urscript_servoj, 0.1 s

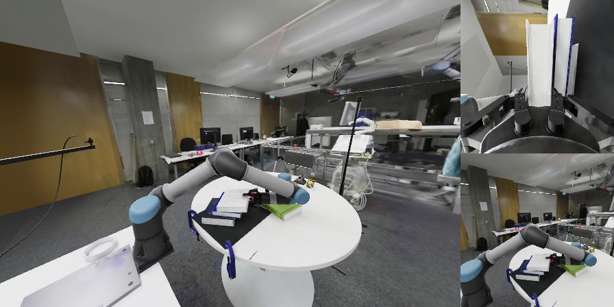R joints -216 -29 55 -32 -70 -88, 533 -121 114, -55 83 -9, 5 -7 -100, 42. Camera -93 -663 590, 67 71 -20, 72 -69 -5
servoj([-3.7761, -0.4993, 0.9683, -0.5643, -1.2212, -1.5423])
rq_move(129)

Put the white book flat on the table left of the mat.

servoj([-3.7761, -0.4993, 0.9683, -0.5659, -1.2212, -1.5422])
rq_move(250)
